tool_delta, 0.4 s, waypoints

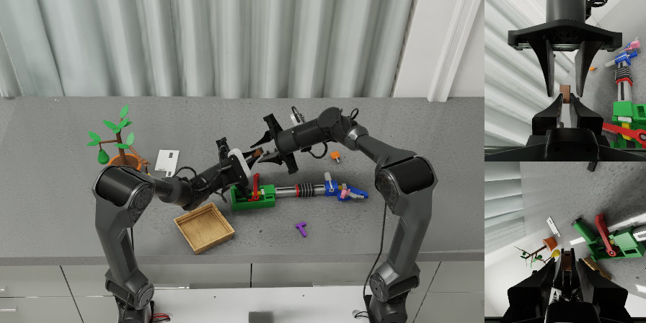R 53 918 978, -78 60 20, 43 74 -52, 36. L 28 939 979, 70 9 71, 43 74 -51, 10. Camera 1065, 0 70 71, 100 0 0

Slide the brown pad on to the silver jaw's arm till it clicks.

R500500500500500500464 L501501500500500500490
